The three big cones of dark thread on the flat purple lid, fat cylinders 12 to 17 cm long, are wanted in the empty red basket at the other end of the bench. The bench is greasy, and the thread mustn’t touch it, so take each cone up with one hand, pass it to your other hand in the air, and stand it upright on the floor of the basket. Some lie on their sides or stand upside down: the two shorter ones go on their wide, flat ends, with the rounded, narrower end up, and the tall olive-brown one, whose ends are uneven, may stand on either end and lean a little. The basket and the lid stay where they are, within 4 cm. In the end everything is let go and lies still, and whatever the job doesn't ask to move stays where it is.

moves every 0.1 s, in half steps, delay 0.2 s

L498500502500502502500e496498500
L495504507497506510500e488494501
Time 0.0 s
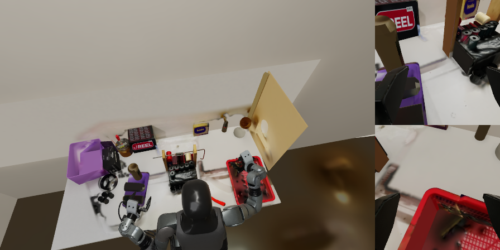C555 R573760371459561567587505549082e585754308 L443761322528527592596498472082e463769260

L490506515494512521500e474488501
L485512522488518531500e462482502
L483520528483524540500e451474504
L482530530478530548500e445466506
L482540532476536556500e441458509
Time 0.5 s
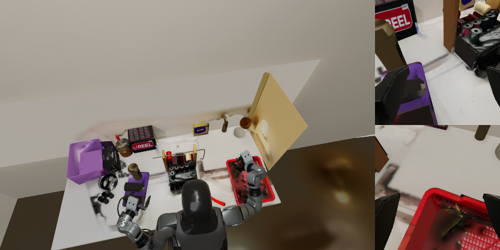C555 R573760371459561567587505549082e585754308 L441763325533537587591511461082e458766260

L482548530471542561500e440452513
L481556524466548565500e441446519
L478564514462552566500e445442524
L474570501458554566500e451440527
L469568490458556566500e456438529
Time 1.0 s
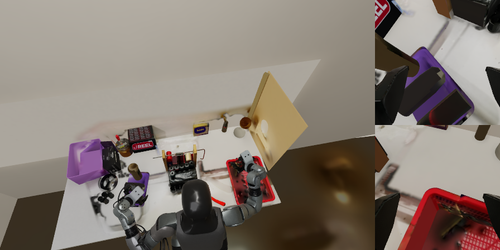C555 R573760371459561567587505549082e585754308 L438773331533571562561534428082e445755264

L462564478457556559500e464440530
L459552471458554554500e470444531
L455544467459546546500e478452530
L457530467465540540500e485458526
L463520470473530529500e490468519
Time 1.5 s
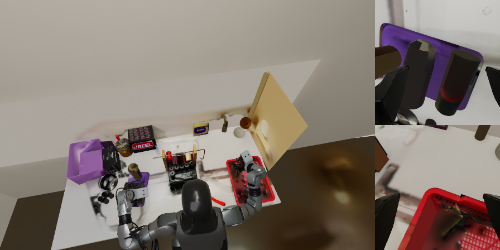C555 R573760371459561567587505549082e585754308 L430787326514597522511520403082e437743269

L476510483484520518500e495480511
L486500496495508509500e497492508
L492496503
L493492507
L495492509
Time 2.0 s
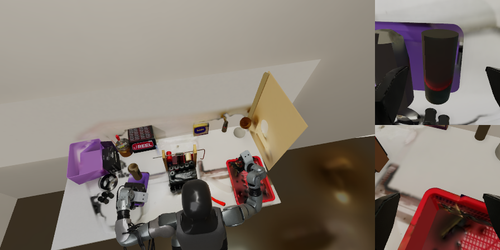C555 R573760371459561567587505549082e585754308 L426790321503600506495506400082e435738272

L495492509
L495492509
L495492507
L497494506
L498496504
hold
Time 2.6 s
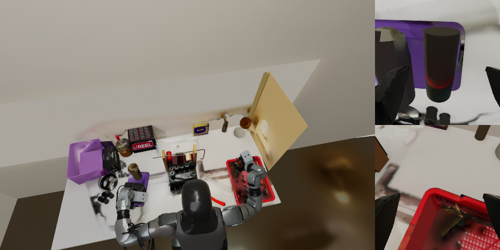C555 R573760371459561567587505549082e585754308 L425790322502600508495508400082e435738272

hold
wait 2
L500510502500502500473
L499522506500502500473
L499534506498502500485
L500536502e496492516
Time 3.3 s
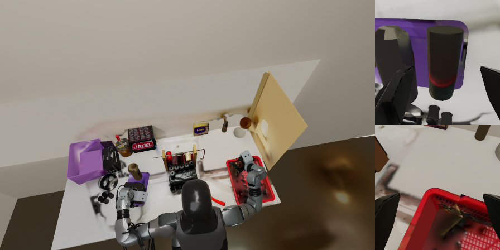C555 R573760371459561567587505549082e585754308 L425791323502600509494509401056e435738273

L500538498e496494514
L500538498
L504540498
L500536496
L501534494
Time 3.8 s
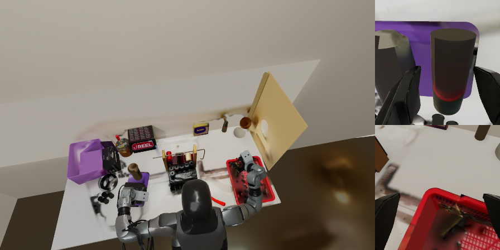C555 R573760371459561567587505549082e585754308 L425797325502600509493509401055e434738276

L502532496
L503522494498500500460
L501514492496500500460
L501506494498500500460
L501506494498500500460
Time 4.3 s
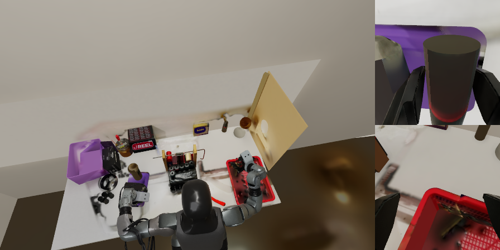C555 R573760371459561567587505549082e585754308 L425802325502600509494509401046e435741277

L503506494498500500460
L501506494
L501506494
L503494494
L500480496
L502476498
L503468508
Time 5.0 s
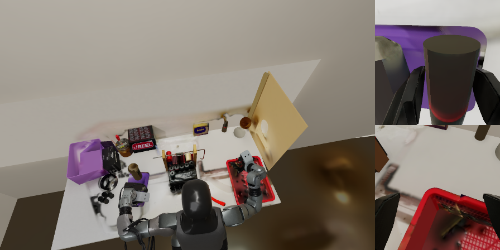C555 R573760371459561567587505549082e585754308 L425802323501600506494506400046e434740277

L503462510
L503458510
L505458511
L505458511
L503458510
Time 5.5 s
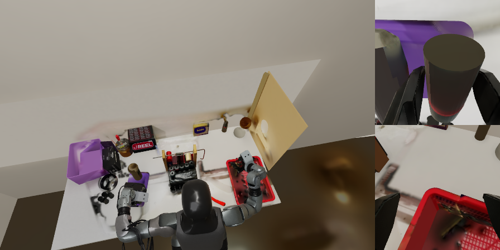C555 R573760371459561567587505549082e585754308 L425795323501600506494506400046e434737276

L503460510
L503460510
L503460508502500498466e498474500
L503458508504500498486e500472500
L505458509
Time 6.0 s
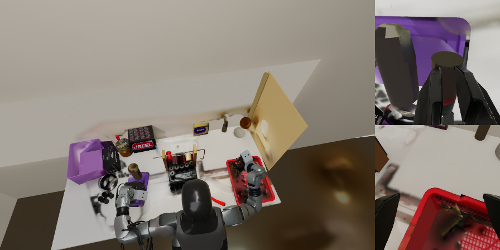C555 R573760371459561567587505549082e585754308 L424788323501600506494506400000e434734275

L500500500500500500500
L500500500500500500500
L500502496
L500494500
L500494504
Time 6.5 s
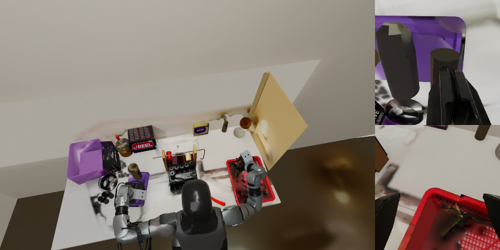C555 R573760371459561567587505549082e585754308 L424786322501600505494505400000e434731275

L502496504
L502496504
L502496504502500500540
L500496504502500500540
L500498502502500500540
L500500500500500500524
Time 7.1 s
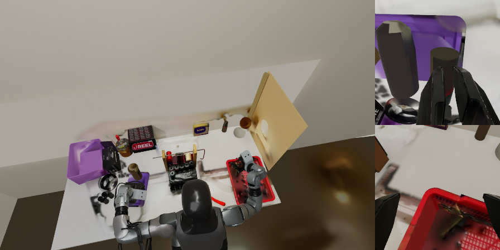C555 R573760371459561567587505549082e585754308 L424785323501600506495506400031e434731275

L500500500500500500511
hold
hold
hold
hold
